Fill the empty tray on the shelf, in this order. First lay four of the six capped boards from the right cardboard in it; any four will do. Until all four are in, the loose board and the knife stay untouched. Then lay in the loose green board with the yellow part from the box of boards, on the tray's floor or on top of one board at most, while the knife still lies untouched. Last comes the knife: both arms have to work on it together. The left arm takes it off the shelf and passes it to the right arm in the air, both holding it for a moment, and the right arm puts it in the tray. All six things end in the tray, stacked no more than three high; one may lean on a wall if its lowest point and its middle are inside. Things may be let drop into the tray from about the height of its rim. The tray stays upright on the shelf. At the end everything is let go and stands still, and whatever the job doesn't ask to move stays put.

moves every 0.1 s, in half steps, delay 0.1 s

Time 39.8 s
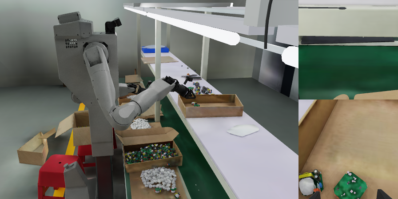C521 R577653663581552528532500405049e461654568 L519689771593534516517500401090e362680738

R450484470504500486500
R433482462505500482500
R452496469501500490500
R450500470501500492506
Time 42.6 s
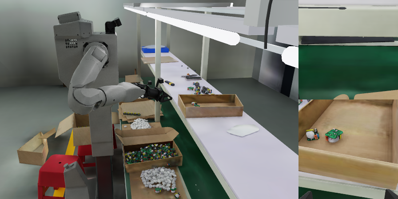C521 R536646639590532530532500405063e421619537 L519689771593534516517500401090e362680738

R503502496e496504501
R514514484496502499500e493510503
R530534462492504501500e489518506
R547554438490506503500e484526510
R554574419487510506500e480536515
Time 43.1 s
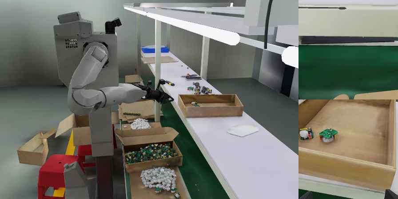C521 R542652632590534527531495405063e419623538 L519689771593534516517500401090e362680738

R559590403484512510500e479544519
R559606389484514514500e478550523
R555622375484514516500e478554527
R544638367485514520500e477560533
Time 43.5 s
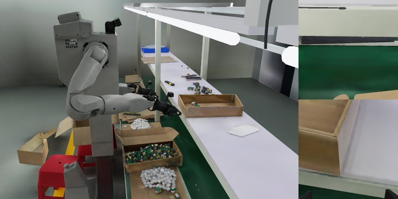C521 R552670614589543518525487404063e416631542 L519689771593534516517500401090e362680738

R528654361486516526500e478562537
R512666362487516531500e482564540
R495672368491516533500e485564544
R478676377493516535500e489564547
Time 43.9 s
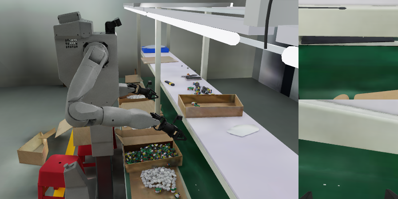C521 R555702587579561505520482404063e413642549 L519689771593534516517500401090e362680738

R459678391496516538500e491564547
R445674407500514538500e495560550
R434664424503514537500e497556548
R430650439503514535500e499550546
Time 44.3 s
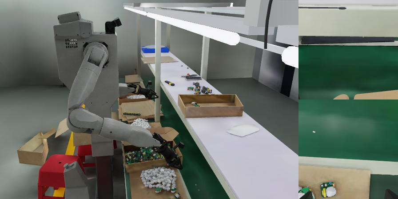C521 R545736566560580497515485402063e411653557 L519689771593534516517500401090e362680738

R427634457503512533500e502544543
R433614472506510529500e502538539
R444590484507508523500e504530531
R457566492504506517500e502522525
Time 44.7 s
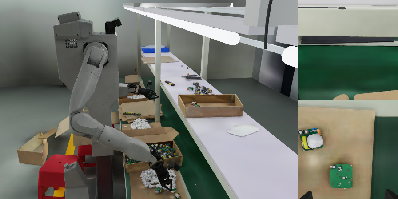C521 R530761559540591496511491401063e412660564 L519689771593534516517500401090e362680738

R474538496503502510500e502514514
R490516501e501506506
hold
hold
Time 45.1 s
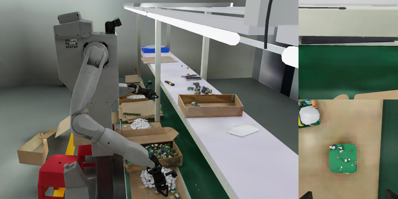C521 R527765559537593497511492401063e412662567 L519689771593534516517500401090e362680738

hold
hold
R510526503505502509500
R519548507508502515500
R529548506510504518500
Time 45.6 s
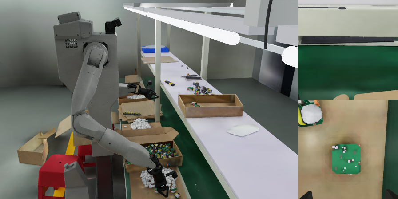C521 R527770560531595500511496401063e416663568 L519689771593534516517500401090e362680738

R530522500505504509500
R522518499
R516522500e526500502
R504530501e524500501
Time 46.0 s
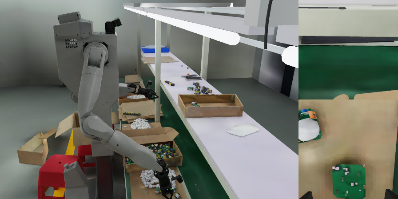C521 R533775560528596501510498401063e425666570 L519689771593534516517500401090e362680738

R502522500
R511512496
R512512500
R512510502
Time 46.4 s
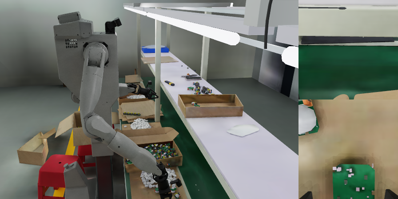C521 R532779560527596501509498400063e428667571 L519689771593534516517500401090e362680738

R508514501
R501516504
R501510504500500500494
R503502505500500498494
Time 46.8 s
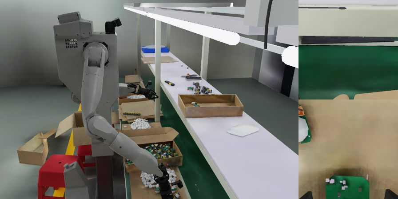C521 R533781560527596501509498400059e430667572 L519689771593534516517500401090e362680738

R504500503500500498488
R500502502502498500488e503494494
R500502502502500500488e503496494
R502498500500500498488
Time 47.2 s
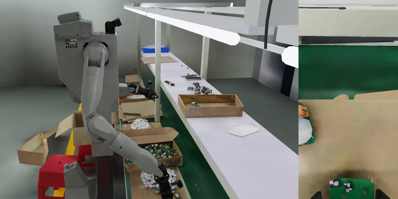C521 R533782562527596502510499401041e430667572 L519689771593534516517500401090e362680738

R502498498500500498488
R500500498500500500488
R500500498500500500488
R498500498500500500494
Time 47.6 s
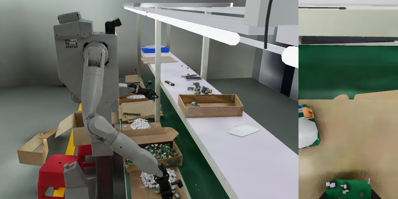C521 R533782561528596502510499400034e430667572 L519689771593534516517500401090e362680738

R498500498500500500494
R500500500500500500494
R500500500500500500504
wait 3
R500460502497500495500
R502420502496500489500
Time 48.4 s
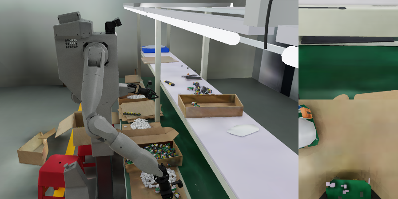C521 R535777562531595501509498400034e426665570 L519689771593534516517500401090e362680738

R496394512496498485500
R490394515496498483500
R486398538501496482500
R486398557503496480500e432464470
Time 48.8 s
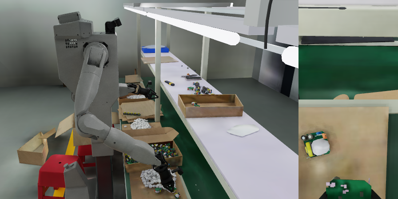C521 R536757564542591499509495401034e416661564 L519689771593534516517500401089e362680738

R492398568505496479500e439466473
R495396562505496479500
R500394557505496479500
R500394559505496479500
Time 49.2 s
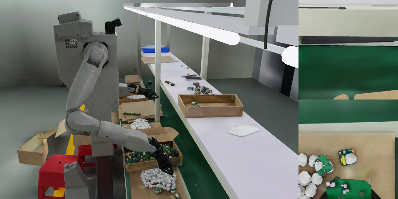C521 R537735575556583503511496401034e405655561 L519689771593534516517500401089e362680738

R499398564505496479500
R497400564507498477500
R497400564507498477500
R499398561505498477500e465492505
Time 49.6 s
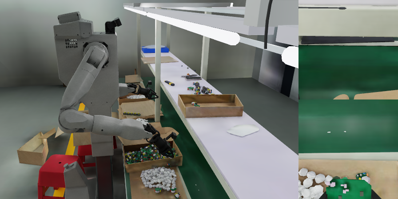C521 R538714587568573507513498401034e397653561 L519689771593534516517500401089e362680738

R501394561505498477500e473494506
R503392561505498477500
R503390559505498477500
R501394561507498477500
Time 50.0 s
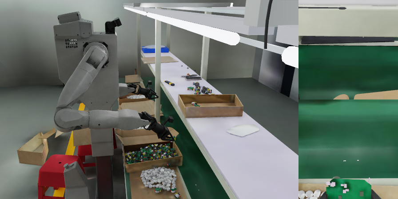C521 R539692600579560511514499401034e392653562 L519689771593534516517500401089e362680738

R504392557505498477500
R506390557505498477500
R507388560505498477500e500528528
R510386558506498475500e508532529
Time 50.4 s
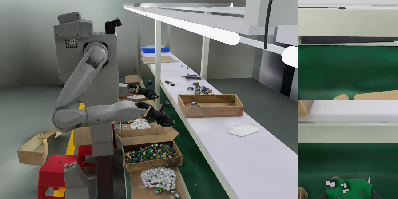C521 R539672612587547515516501401034e392656566 L519689771593534516517500401089e362680738

R519390561505498477500
R527398567505498481500
R548410576502498486500
R563416580499498490500
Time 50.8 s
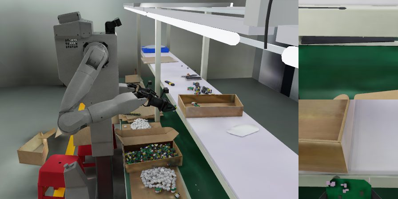C521 R544653624592535517518501402034e399662570 L519689771593534516517500401089e362680738

R572442573499498496500e633540519
R579460570498500502500e639530518
R583468569497500504500e645524519
R571474555e624510508
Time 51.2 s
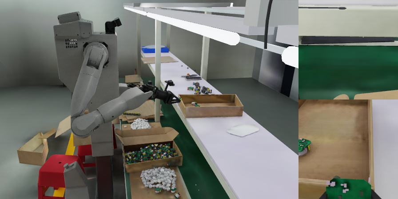C521 R554648635592535518518502402034e417668573 L519689771593534516517500401089e362680738

R575484553495498507500e628506511
R579494554494498511500e629502515
R583502553494500513500e630500523
R569502542495500509500e607492512
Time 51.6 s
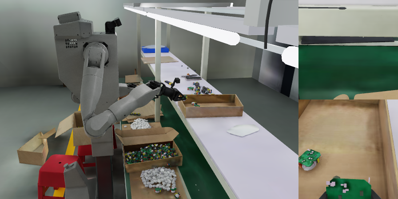C521 R562648643590540518519502402034e432669575 L519689771593534516517500401089e362680738

R569512542494500513500e605492517
R569520540493500517500e601492525
R571524539493500517500e598494535
R554516530496500514500e576490521
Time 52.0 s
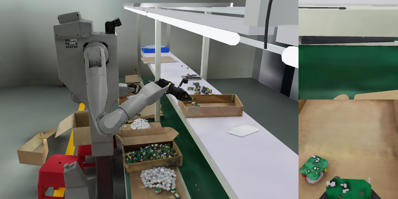C521 R573654650585550516519500402034e447668578 L519689771593534516517500401089e362680738

R532502515499500506516e543492510
R514492502498500500516
R500498498498500500512
hold
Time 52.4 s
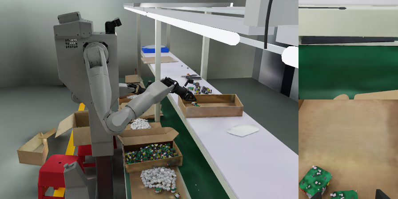C521 R578654652583553516518500402048e455666580 L519689771593534516517500401089e362680738

hold
hold
hold
R476492486501500492500
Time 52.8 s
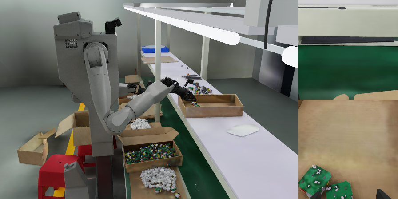C521 R577654652583553516519500402048e453666578 L519689771593534516517500401089e362680738

R452482471502500484500
R433484462503500482500e425460418
R452498469499500490500e449462434
R454500471499500492506
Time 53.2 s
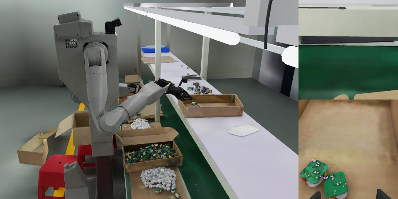C521 R567651647588544517519499402048e443662570 L519689771593534516517500401089e362680738

R448488466501500490506
R433488462503500490500
R445506476
R446502472501500496506e432476470
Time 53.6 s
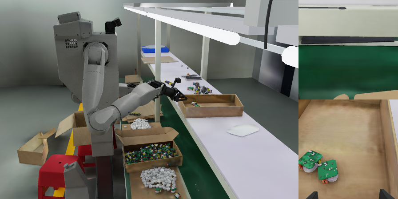C521 R558649641591539517518500402053e433657561 L519689771593534516517500401089e362680738

R438496467501500494506
R435492462501500492500
R441502473e423468473
R443504474500498498505e424470479
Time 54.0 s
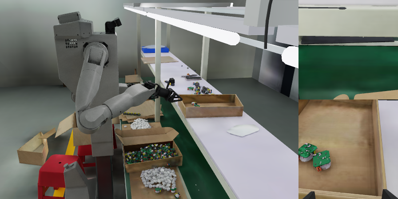C521 R550647635592535517518500402058e421652556 L519689771593534516517500401089e362680738

R449500476501500496505e430474484
R456504481
R464506485
R475504488500500498500
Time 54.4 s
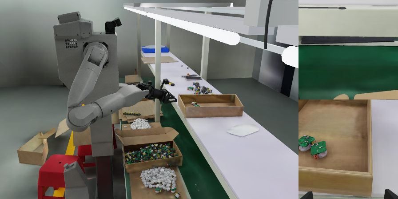C521 R542647631593534517518500402062e411648553 L519689771593534516517500401089e362680738

R481500491
R485500494
R487496492
R485498494
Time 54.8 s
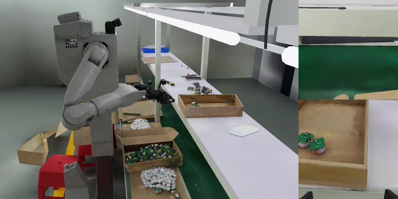C521 R539646629593532517518499402062e406645552 L519689771593534516517500401089e362680738

R485498494502500498500
R490500497
R496502497
hold
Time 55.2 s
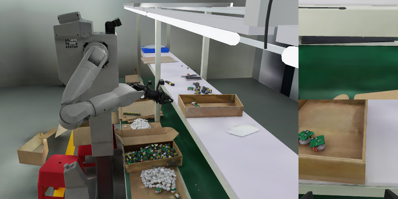C521 R537646629593532517519499402062e403644552 L519689771593534516517500401089e362680738

hold
hold
R502526488492492503500
R503554476481484507500
R502566470480486511500
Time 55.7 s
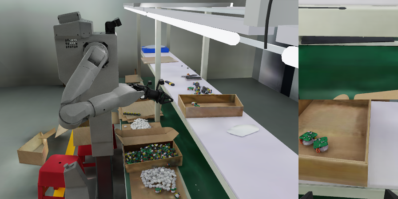C521 R538651627591534522525494403062e402641550 L519689771593534516517500401089e362680738

R500570472478484513500e497466479
R502568472476480511500e498472484
R502558474480486509500
R502566470480486511500
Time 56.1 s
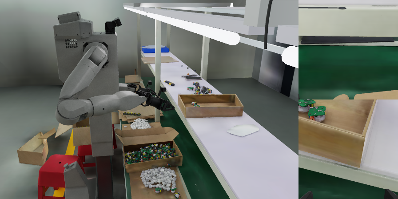C521 R538661622587542527536485408062e402635546 L519689771593534516517500401089e362680738

R502568472478482511500
R501558476480484509500e507488491
R504560472480484509500e507498497
R505564468480484511500
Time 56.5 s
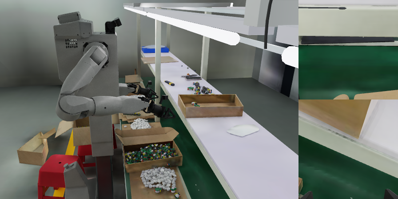C521 R539674617580552531549474417062e406628542 L519689771593534516517500401089e362680738

R504554474480486509500
R506556473478484509500e528482488
R506564473478480509500e528486490
R503556478482484510500
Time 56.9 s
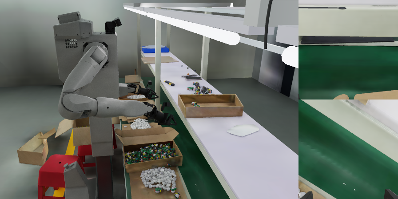C521 R538685613572561533560468427062e409626540 L519689771593534516517500401089e362680738

R511552469479486507500
R510554471477480507500e545476484
R509546477481482507500e538486491
R513550469481486507500
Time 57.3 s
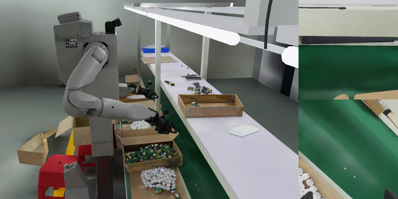C521 R539696608565569531570463439062e416622538 L519689771593534516517500401089e362680738

R511560469478482509500
R510546475481482507500
R523532469481486503500
R519520481488490500500
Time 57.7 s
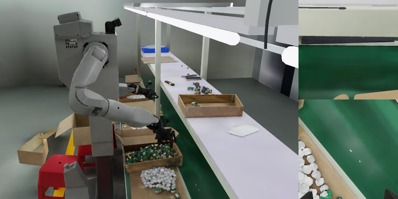C521 R540708602558577528577460451062e423619537 L519689771593534516517500401089e362680738

R511530483487488504500
R511522483488492502500
R511524483489492504500
R519526479486490502500
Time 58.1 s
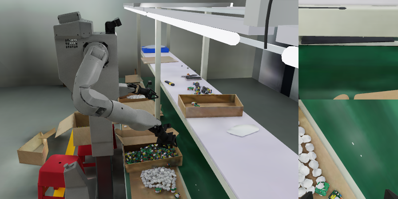C521 R540714600553581526582459460062e428620537 L519689771593534516517500401089e362680738

R513524484490490503500
R516532476487490504500
R513522484490492503500
R510524489492494503500
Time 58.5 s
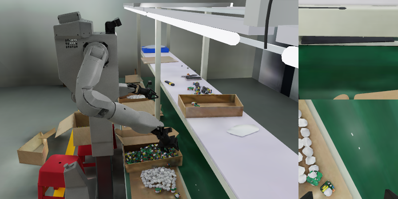C521 R541721596547585523587460471062e431623539 L519689771593534516517500401089e362680738

R513536478485488504496
R508558473478482509500
R514550474483486506500
R522544477485486504500
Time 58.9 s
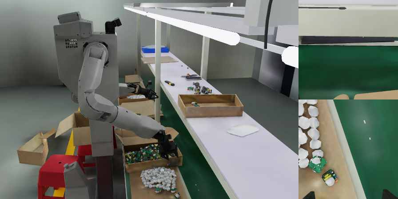C521 R540731591540590517591462485058e433628541 L519689771593534516517500401089e362680738

R518552472481482507500
R516546476483486506500
R517546480483486506500
R513554478481482507500
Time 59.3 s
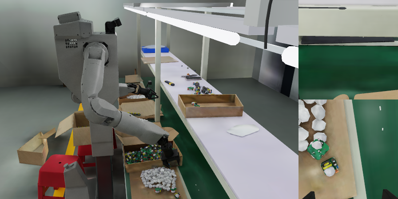C521 R542743585533594508594467503058e438636546 L519689771593534516517500401089e362680738

R513550480483486508500
R515548480485486506500
R511550477483484508500
R513546480483486506500
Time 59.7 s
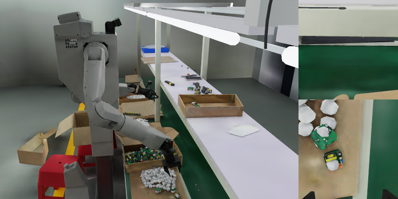C521 R543752581528596500595473516058e441641550 L519689771593534516517500401089e362680738

R509528491492494503500
R509520493493494503500
R505524491492492503500
R508524489492492503500
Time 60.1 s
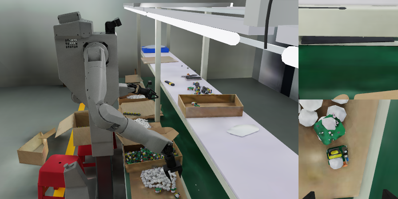C521 R544758578525597495594477523058e444645553 L519689771593534516517500401089e362680738

R503522492493494503500
R503518494495496503500
R505512495496496501500
R505512495496496501500
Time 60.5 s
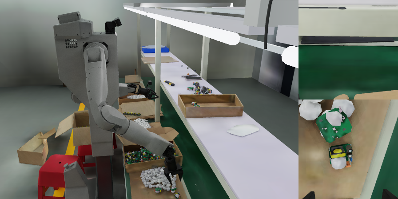C521 R544762577523597492594480528058e446647555 L519689771593534516517500401089e362680738

R503514494496496501500
R503514494496496501500
R502508498
hold
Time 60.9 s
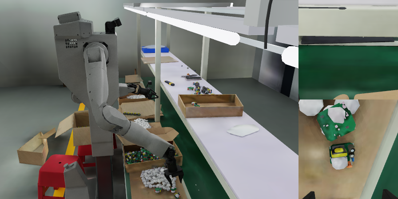C521 R544764576523597490593481530058e447648557 L519689771593534516517500401089e362680738

hold
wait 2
R501518496499494508500
R503534494500488514500
R510542497502488514500
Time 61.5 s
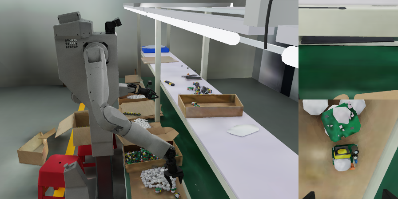C521 R544769574516598491593488536058e449651560 L519689771593534516517500401089e362680738

R516538502502488514500
R512522502501494508500
R512520502
R508524503
